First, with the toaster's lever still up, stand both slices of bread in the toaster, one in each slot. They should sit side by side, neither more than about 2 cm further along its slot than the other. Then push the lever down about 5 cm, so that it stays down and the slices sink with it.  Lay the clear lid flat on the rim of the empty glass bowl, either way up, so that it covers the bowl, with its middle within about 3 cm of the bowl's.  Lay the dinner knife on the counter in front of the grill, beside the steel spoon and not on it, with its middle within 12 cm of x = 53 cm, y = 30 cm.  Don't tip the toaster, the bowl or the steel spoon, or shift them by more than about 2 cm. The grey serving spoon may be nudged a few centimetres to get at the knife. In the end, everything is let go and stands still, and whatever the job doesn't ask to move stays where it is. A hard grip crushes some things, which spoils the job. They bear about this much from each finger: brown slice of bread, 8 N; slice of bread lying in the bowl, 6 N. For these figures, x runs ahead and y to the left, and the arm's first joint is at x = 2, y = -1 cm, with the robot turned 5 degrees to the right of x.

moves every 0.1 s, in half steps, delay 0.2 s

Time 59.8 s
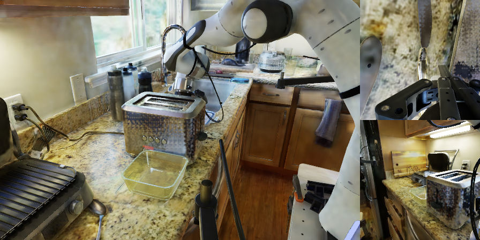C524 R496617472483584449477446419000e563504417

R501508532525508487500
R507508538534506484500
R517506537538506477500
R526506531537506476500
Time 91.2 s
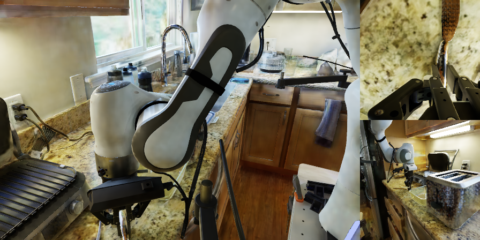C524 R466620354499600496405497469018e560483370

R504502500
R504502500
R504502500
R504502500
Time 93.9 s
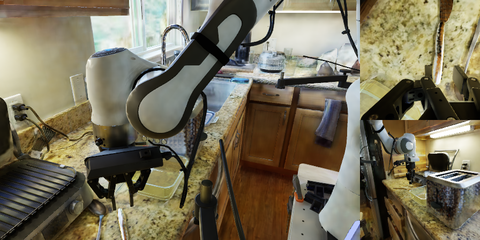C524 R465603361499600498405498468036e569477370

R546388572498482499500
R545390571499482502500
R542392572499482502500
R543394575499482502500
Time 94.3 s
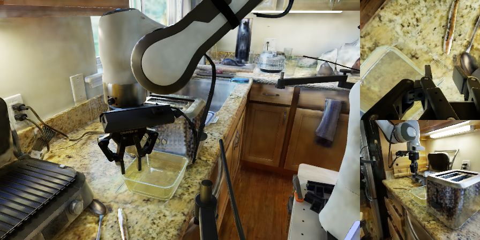C524 R470587374499600499408498461036e580472370

R539406572497482501500
R536418570497484501500
R529434559497486501500
R523444560497486501540
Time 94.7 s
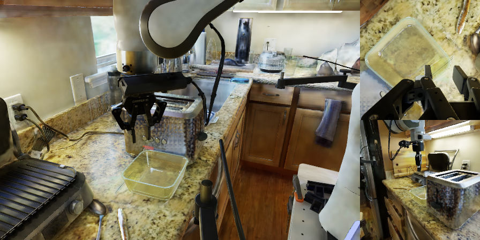C524 R475574388498600501411498454036e588469370

R521450563497484501540
R519456571497484501540
R517458577497484501540
R515464581497484501531
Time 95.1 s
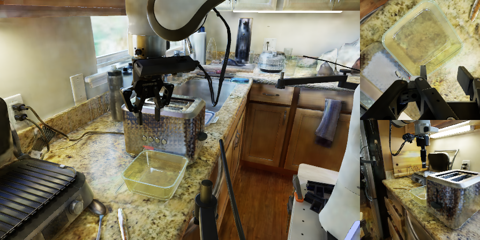C524 R479569399497600502414499449052e593468370

R514470582497484501521
R514474582497484501512
R511478583497484501500
R508482584497486501500
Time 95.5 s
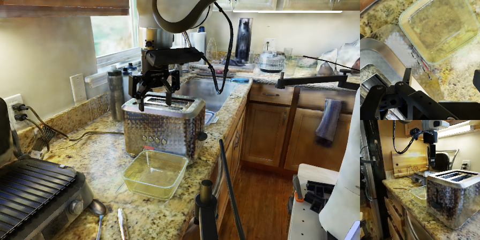C524 R482566413496600503417499444086e594468372

R504484586497486501500
R501486588497484501500
R500488590497484501500
R497488590497484501500
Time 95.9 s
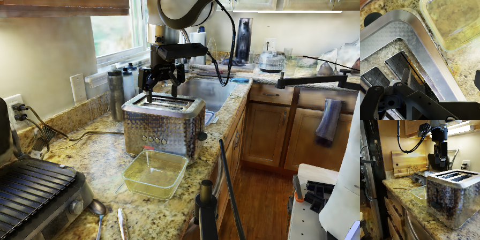C524 R486565427496600504420499440087e593468374

R497488590497484501500
R497486590496484502500
R496486592496484502500
R496486592496486502500
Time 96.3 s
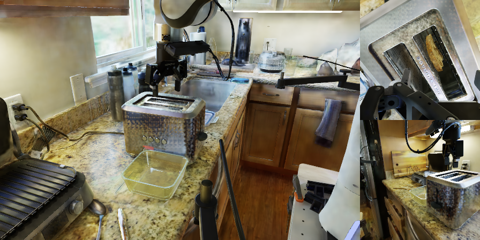C524 R489565442496600504424499435087e591469378

R494486591496486502500
R494486591496484502500
R494486591496484502500
R494486591496484502500
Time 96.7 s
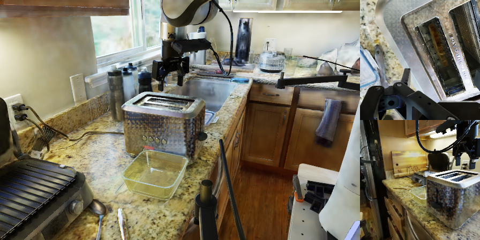C524 R492565456495600505428500431087e588470382

R493486593496484502500
R493486593496484502500
R492486594496484502500
R492486594498486503500
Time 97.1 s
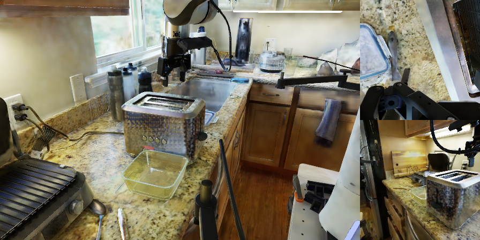C524 R495565471494600506432500427087e585473388

R492486594498486503500
R492486594498484503500
R491486596495484504500
R490486598495484504500
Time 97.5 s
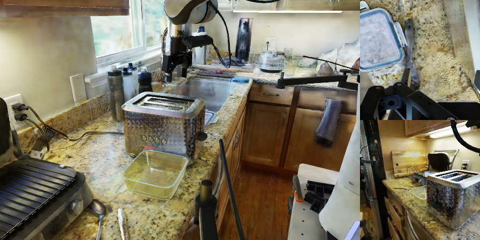C524 R497565485494600506436501423087e581476394

R490486601497484505500
R489488600498484503500
R489490600498484503500
R485498597498484503500
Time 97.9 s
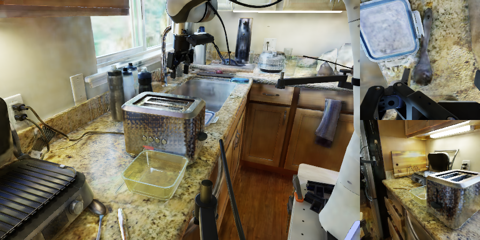C524 R500565499493600506440501420087e578481402

R483506598498482506500
R479524593498482506500
R475536588498482506500
R469550578498482506500
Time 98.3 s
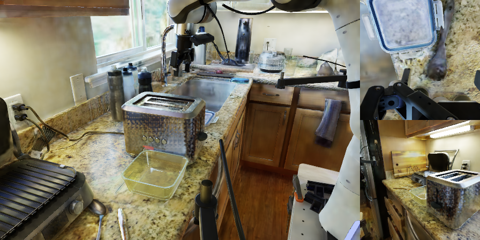C524 R502567513493600507445501416087e575489410

R464558567498482506500
R460566555498484506500
R455570547500484507500
R455570545502486508500
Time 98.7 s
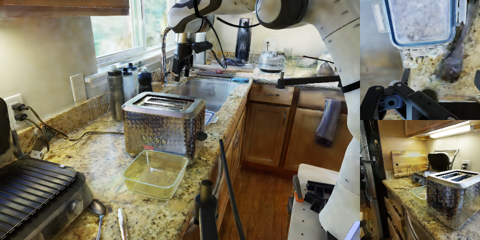C524 R503577524492600506451502413087e572498419

R453572544502486508500
R455572545501486510500
R455572545502486511500
R458568540502488511500
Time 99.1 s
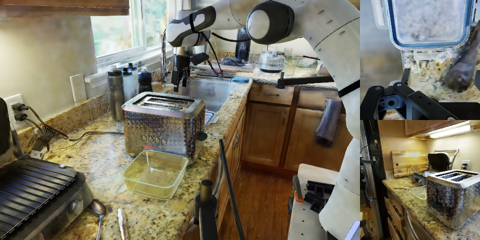C524 R501591529493600505455502411087e569508425

R462560533502490511500
R464548527502492511500
R465522521504494509500
R467514515504494509500
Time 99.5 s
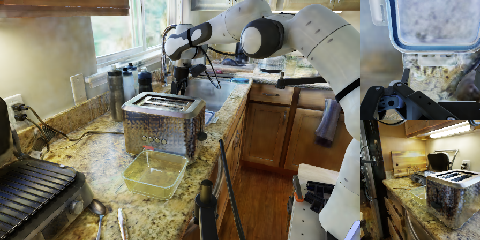C524 R499604533492600505459501409087e567518429

R469508511502494508500
R470508509502494508500
R473506509502496508500
R473506509502496508500
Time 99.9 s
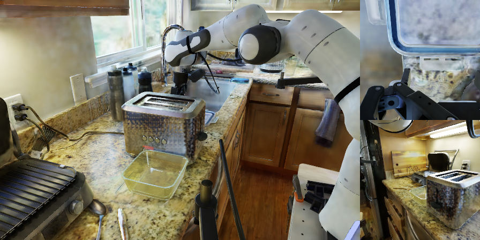C524 R498609534492600505459502409087e566522430

R473506509502496508500
R473504509501496510500
R473504509501496510500
R473500509502496508500
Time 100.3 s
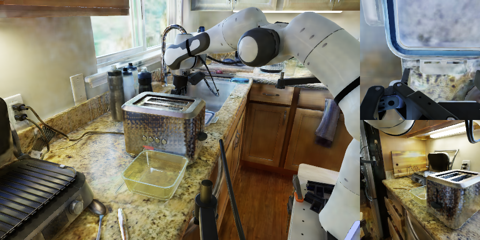C524 R498613534492600506459502409087e566523431

R473494509502496508500
R473488509502496508500
R473486509502496508500
R474484507502496508500
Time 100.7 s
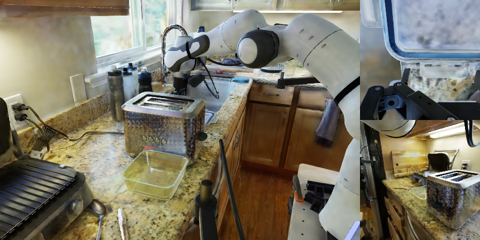C524 R498615534492600506459502409087e566524431

R477488507500496507500
R485494505500498504500
R493498503
hold
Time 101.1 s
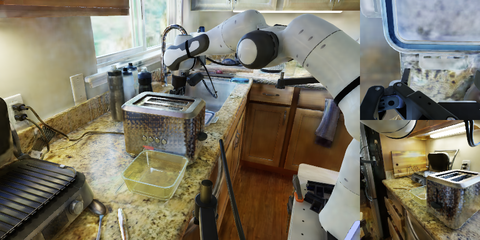C524 R495613535489599506461501408087e566525431

R502502497
R503500495
R502498494
R502496494
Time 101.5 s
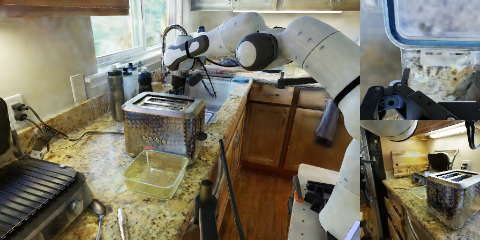C524 R495613536488599507461501408087e566526432

R502498497
R502498497
hold
hold
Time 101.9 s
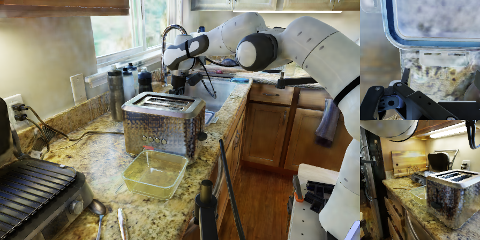C524 R495613535488599506461501408087e566527432

R499518497500498500500
R495538497
R495552497
R496558500
R497548505
R496536510
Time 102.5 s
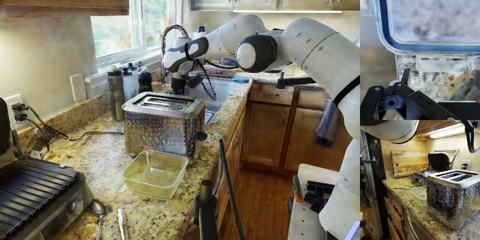C524 R495617534489599504461499408087e566528432

R505522508505500503500
R514510504505500503500
R535506497505506503500
R554502487503512502500
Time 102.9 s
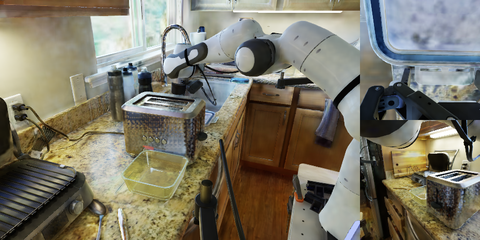C524 R495623534489599504461499408087e565530433

R569496473502518501500
R580492463500520500500
R587492456501522498500
R589492450501522498500
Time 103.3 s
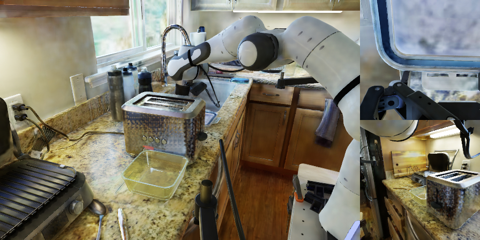C524 R500624535487599506458500409088e567525432

R590492444499522497500
R590492441499520497500
R591492439501520498500
R589492438501520498500
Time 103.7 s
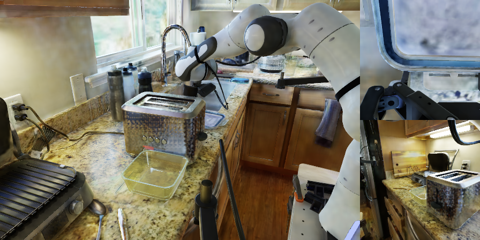C524 R510624531488599507451500413088e571515430

R568492449501516498500
R564492448501514498500
R558492454501514498500
R556492457503514499500
